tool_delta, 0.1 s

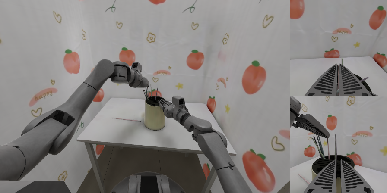R 105 386 679, -40 10 91, 91 0 40, 10. L 15 303 755, 36 50 79, 93 -15 -33, 3. Base. Camera 594, 0 46 89, 100 0 0

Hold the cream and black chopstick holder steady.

R500500500500500500499 L499501500500500500497 B500500500
